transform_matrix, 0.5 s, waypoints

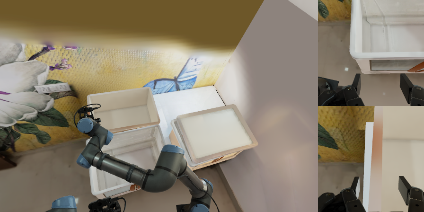R 602 277 268, 56 14 -82, 24 -97 0, 59. L 89 125 375, 53 11 -84, 21 -98 0, 58. Camera -12 3 1342, 56 -16 -81, -9 -99 13
right matrix: 0.797 0.237 0.556 0.602 0.193 -0.972 0.137 0.277 0.572 -0.001 -0.820 0.268; gripper: 0.059
left matrix: 0.820 0.208 0.533 0.089 0.175 -0.978 0.112 0.125 0.544 0.002 -0.839 0.375; gripper: 0.058

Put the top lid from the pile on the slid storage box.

right matrix: 0.798 0.236 0.554 0.603 0.194 -0.972 0.135 0.267 0.570 0.000 -0.822 0.323; gripper: 0.058
left matrix: 0.820 0.208 0.532 0.095 0.175 -0.978 0.113 0.108 0.544 0.001 -0.839 0.374
